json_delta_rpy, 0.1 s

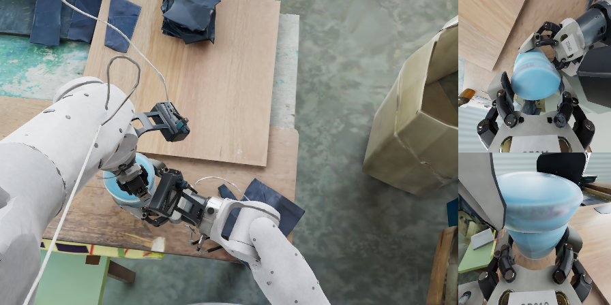R 377 228 76, 28 96 0, 96 -28 0, 87. L 376 217 139, 1 -1 -100, -77 -64 0, 93. Camera 154 23 930, 34 3 -94, 10 -99 0

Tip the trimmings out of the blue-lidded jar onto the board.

{"right": {"position": {"x": -0.3, "y": -0.2, "z": 0.2}, "grip": 0.52}, "left": {"position": {"x": -0.3, "y": -0.1, "z": 2.6}, "rotation": {"roll": 0.1, "pitch": 0.1, "yaw": 1.0}, "grip": 0.56}}
